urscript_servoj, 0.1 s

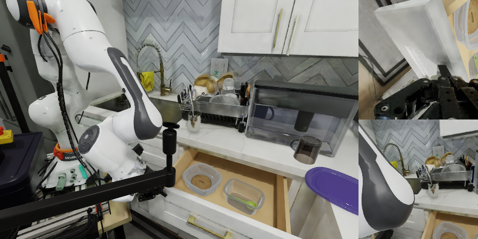R joints -34 3 -28 -150 73 146 -41, 261 -362 172, 53 4 -85, 85 4 53, 0. Camera 110 -771 664, 42 80 -42, 89 -46 0
servoj([-0.5986, 0.0547, -0.4822, -2.6258, 1.2780, 2.5527, -0.7167])
rq_move(255)

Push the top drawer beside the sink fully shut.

servoj([-0.5516, 0.0864, -0.4223, -2.6090, 1.3905, 2.4723, -0.8092])
rq_move(253)
